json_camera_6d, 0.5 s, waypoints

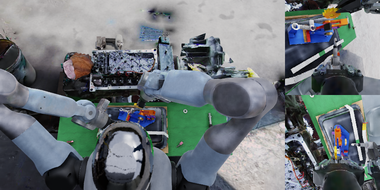R -20 45 1078, -25 29 92, -32 88 -36, 8. L -51 203 1070, 65 47 60, 65 5 -75, 30. Camera 1726, 1 -38 -92
{"right": {"position": [-0.020, 0.045, 1.078], "rotation": [0.915, 0.385, 0.124, -0.319, 0.876, -0.362], "gripper": 0.008}, "left": {"position": [-0.051, 0.203, 1.070], "rotation": [0.385, -0.881, 0.276, 0.655, 0.050, -0.754], "gripper": 0.030}}

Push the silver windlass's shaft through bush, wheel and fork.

{"right": {"position": [-0.024, 0.058, 1.086], "rotation": [0.914, 0.381, 0.141, -0.310, 0.878, -0.365], "gripper": 0.000}, "left": {"position": [-0.042, 0.205, 1.088], "rotation": [0.315, -0.880, 0.356, 0.679, -0.054, -0.732], "gripper": 0.000}}
